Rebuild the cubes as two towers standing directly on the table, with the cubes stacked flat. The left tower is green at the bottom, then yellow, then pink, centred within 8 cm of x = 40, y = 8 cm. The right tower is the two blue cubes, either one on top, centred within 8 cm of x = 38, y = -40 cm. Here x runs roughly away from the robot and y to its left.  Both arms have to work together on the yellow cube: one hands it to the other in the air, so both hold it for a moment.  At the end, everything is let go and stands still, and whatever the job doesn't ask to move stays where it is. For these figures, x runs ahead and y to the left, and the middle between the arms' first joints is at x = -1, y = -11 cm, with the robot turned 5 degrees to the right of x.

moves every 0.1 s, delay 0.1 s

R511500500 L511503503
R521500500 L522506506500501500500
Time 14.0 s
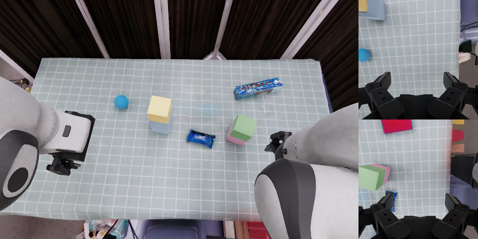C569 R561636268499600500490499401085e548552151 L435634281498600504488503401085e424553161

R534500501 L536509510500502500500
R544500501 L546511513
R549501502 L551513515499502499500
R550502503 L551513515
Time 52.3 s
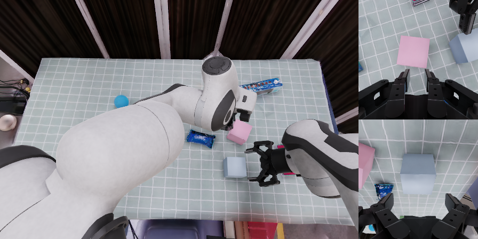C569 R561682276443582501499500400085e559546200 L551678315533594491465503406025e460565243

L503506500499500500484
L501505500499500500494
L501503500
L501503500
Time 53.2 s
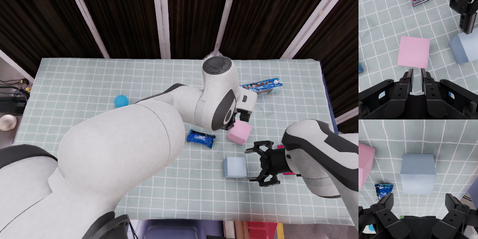C569 R561682276443582501499500400085e559546200 L552679316533594491464503407018e460566243

L512515503498507501540
L510511502498506501540
L508509502498506502540
L507508501498506502535
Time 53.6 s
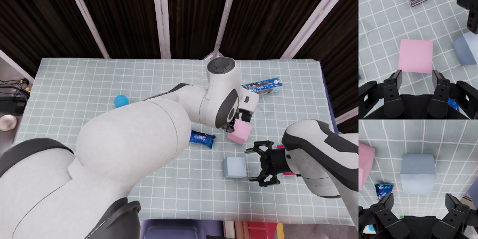C569 R561682276443582501499500400085e559546200 L555683316533594488459502409054e463571247

L507508501498506502526
L508509501498506502518
L506508501499505502509
L504506500499504501500
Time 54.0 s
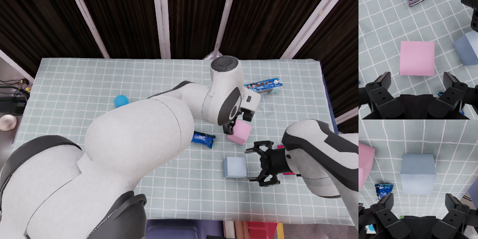C569 R561682276443582501499500400085e559546200 L557685317531594485456501410085e464573249

L502504499499503501500
L501502498
hold
L500500498
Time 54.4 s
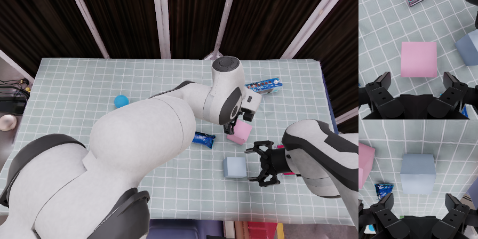C569 R561682276443582501499500400085e559546200 L558686317531594485454501411085e465575249

hold
hold
hold
hold
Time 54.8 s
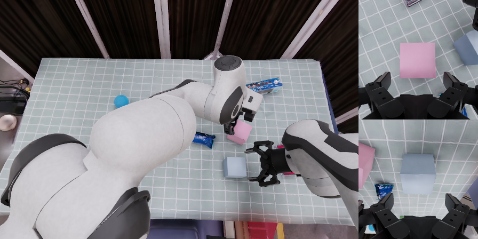C569 R561682276443582501499500400085e559546200 L558686317530594484453500412085e465575250

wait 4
L504510499
L510521498500500501500
L513531496
L516538495
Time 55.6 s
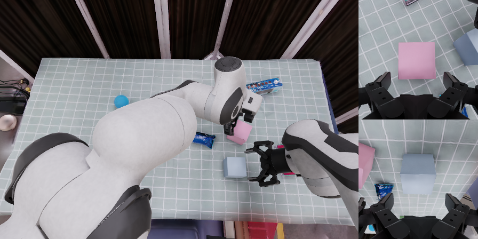C569 R561682276443582501499500400085e559546200 L558689316529594483452499412085e466577251

L516537497
L516534498
L513522501
L509512502
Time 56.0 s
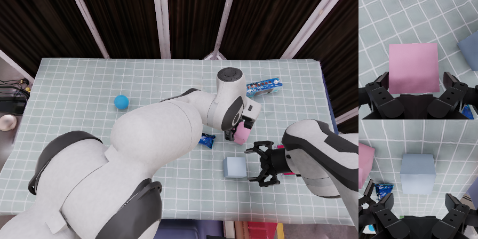C569 R561682276443582501499500400085e559546200 L561699313529594481451497413085e469582253

L505503503502498500460
L503498503502498500460
L502497503502498500460
L501498502502498501460
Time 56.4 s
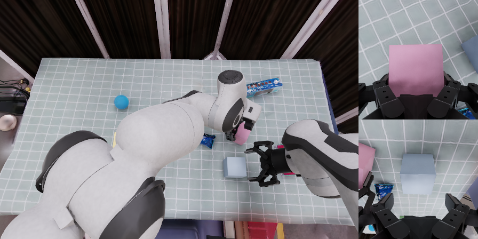C569 R561682276443582501499500400085e559546200 L562701314529594481451497413072e470584254

L499486500502498501460
L496473499502498501460
L487461497502497501460
L478452494501496501460
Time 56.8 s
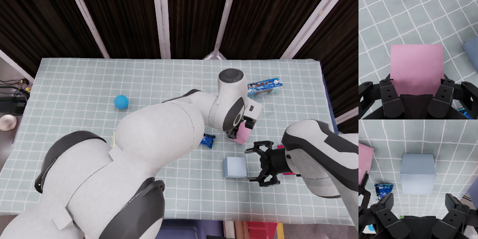C569 R561682276443582501499500400085e559546200 L563698315530594482451499413058e469583253

L468450491500495502490
L461451487500494502490
L458453484500493502490
L458455482499492501490
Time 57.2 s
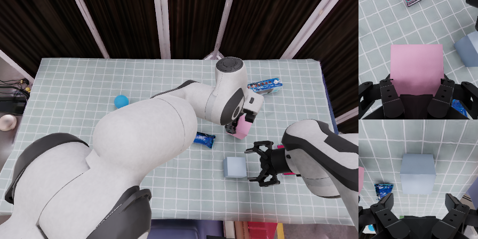C569 R561682276443582501499500400085e559546200 L557686316530594484454500411058e465575250

L467466481499493501490
L468466481499493500490
L467465481499493500490
L464461481499492499490
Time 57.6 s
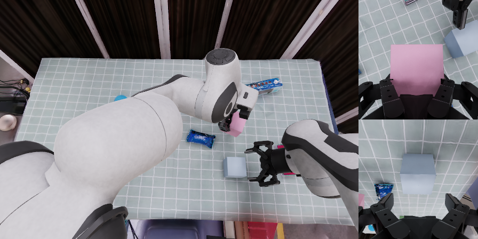C569 R561682276443582501499500400085e559546200 L549676315529595486457500410058e459566244

L470468483499493499490
R491500506500501498500 L467468483499492499490
R482501511500501497500 L463469482499492499490
R482500511500502497500 L469475483498493499490
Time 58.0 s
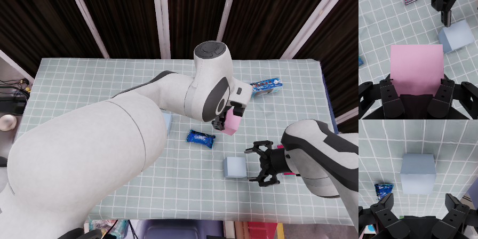C569 R560682277443582501499500400085e559546200 L542667314529595487461500408058e454560238

R473500515499503495500 L464475483499492499490
R467500519499505494500 L460475482499492499490
R460500523499505492500 L454477481499492499490
R455500526499506491500 L448478480499491499490
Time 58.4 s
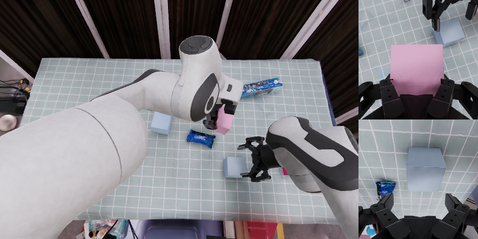C569 R554683281448585500500500400085e557546201 L533661313529595488465499406058e449555232

R456500525499506492500 L448480480500492498490
R457499526499506492500 L446484479500492498490
R458499528499506492500 L446488478500493498490
R461500529499506492500 L447491478500493498490
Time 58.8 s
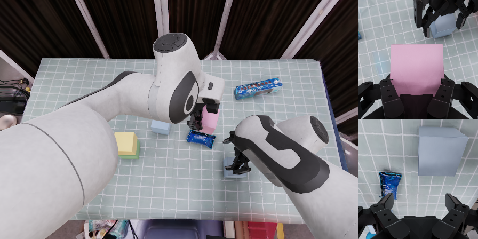C569 R541683287456590501498499400085e553546202 L519657311529595490472498404058e443550225

R460501530499506492500 L447493479500493497490
R460503531499505491500 L448493479500493497490
R461503531499505491500 L449493479501493497490
R460503531499505491500 L450493479501493497490
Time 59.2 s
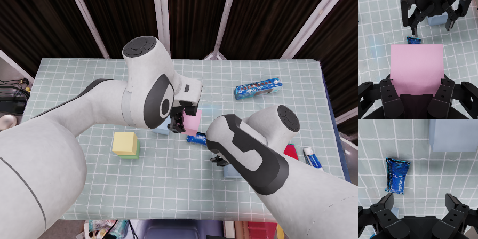C569 R530683293464593502495500400085e550546205 L504657309529595491477498403058e438547218

R459503532499505491500 L450493479501493496490
R459503531499506491500 L451493480501493496490
R458503532499506491500 L451493480501493496490
R457504533499506491500 L451493480501493496490
